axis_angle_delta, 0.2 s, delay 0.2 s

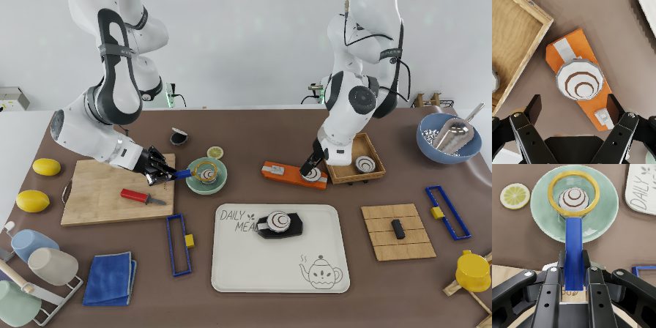R 502 -245 91, -12 61 -79, 98 20 0, 20. L 460 193 58, -15 -16 -98, 72 -70 0, 85. Camera 1044 -44 891, -58 3 -81, 3 100 1

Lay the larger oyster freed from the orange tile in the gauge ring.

right position: -0.1 0.2 0.0; rotation: 0.25 0.10 0.96 0.2; gripper: 0.0
left position: 1.3 0.1 -2.0; rotation: 0.87 -0.01 0.49 0.9; gripper: 8.4
